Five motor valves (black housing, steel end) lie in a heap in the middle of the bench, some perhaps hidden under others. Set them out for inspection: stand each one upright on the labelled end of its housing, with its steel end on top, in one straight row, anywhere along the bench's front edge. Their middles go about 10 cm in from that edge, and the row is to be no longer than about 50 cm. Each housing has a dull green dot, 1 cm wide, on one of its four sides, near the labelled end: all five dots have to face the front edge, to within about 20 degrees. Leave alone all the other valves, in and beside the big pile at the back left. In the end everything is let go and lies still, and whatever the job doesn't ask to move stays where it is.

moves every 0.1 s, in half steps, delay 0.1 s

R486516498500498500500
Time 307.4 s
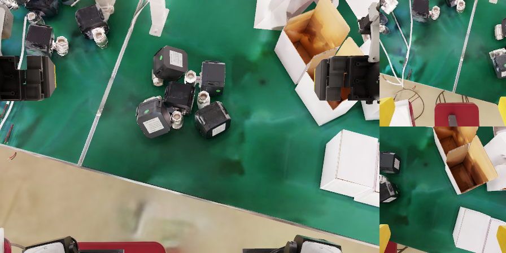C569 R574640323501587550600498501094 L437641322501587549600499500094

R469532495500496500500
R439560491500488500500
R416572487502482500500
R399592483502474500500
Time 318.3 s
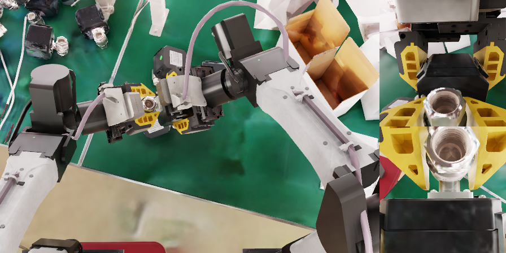C569 R498676325427568500477475594066 L492668322590526533526527407029

R500500498498500500526 L498508500500500502485
R500500498498500500526 L498508500
R500502500500500498517
R502508502 L502478502510502497490
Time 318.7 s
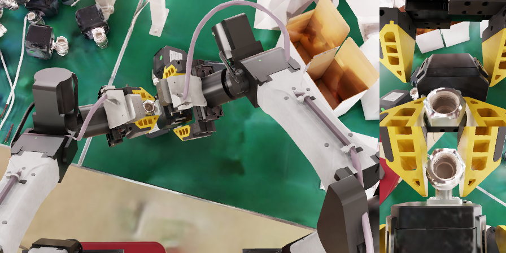C569 R498675325425567500477474594091 L491672322589530534528523407028

R504510504 L504472500510504497490
R504510504 L504474500507504495490
R504510504 L504476498507504495490
R502510502 L504476498506504497490
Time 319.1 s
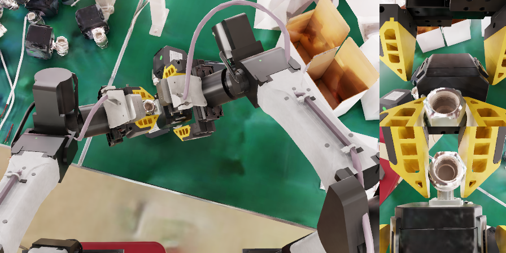C569 R498675325426567500477474594091 L491672322589530534528525407028

R502508502 L504480498506504497490
R502506502 L502484500
R502506502 L502486504
R500504502 L500490504
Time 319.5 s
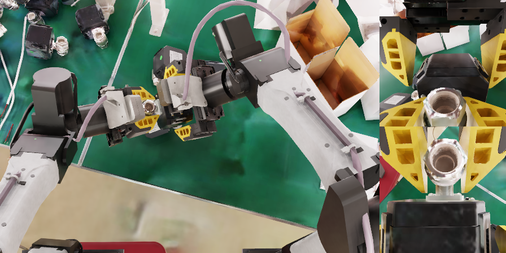C569 R498675325427568500477474594091 L491670322590528533526526407028

R498504502 L500494504
hold
hold
hold
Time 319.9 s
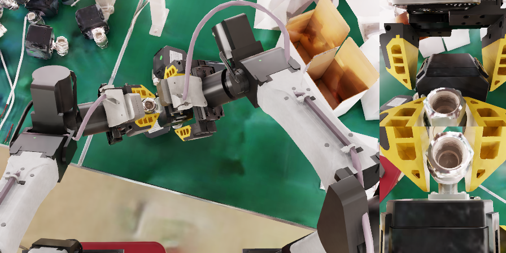C569 R498676325427568500477474594091 L492669322590527533526526407028

hold
hold
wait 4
R518480498500502502500
R534462498
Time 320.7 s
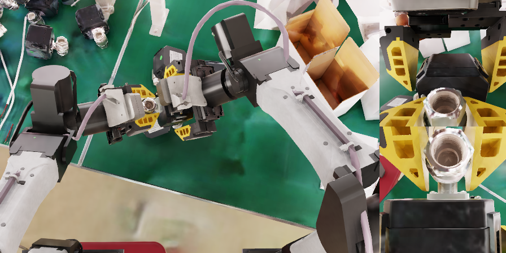C569 R498676325427568500477475594091 L492669322590527533526527407028

R563432501504502504500
R583404501511498507500
R605388502510522501500 L485486506496494498490
R617382501507546493500 L469472512492490499490
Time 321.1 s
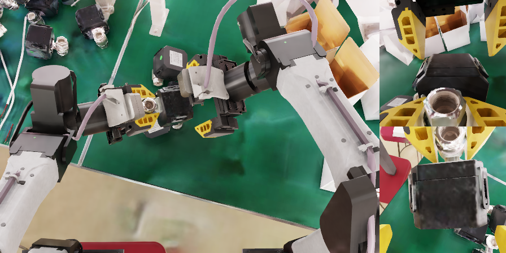C569 R510669325429571498481483597091 L492669322590528533526526407028

R620400494496576486500 L443474516470476499490
R622422492484598482500 L424478521456464499490
R620448490472614483500 L418492523439452497490
R618460493468624485500 L417506528427444496490
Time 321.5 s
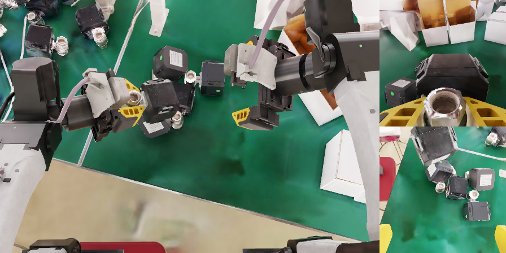C569 R529653325438575522516485598091 L483666324585535538538508408028

R620466492471630491500 L418512525421436495490
R622466490473636495500 L421520527417432495490
R627462488478638498500 L424528525415426496490
R629458487484638500500 L424532525415422496490
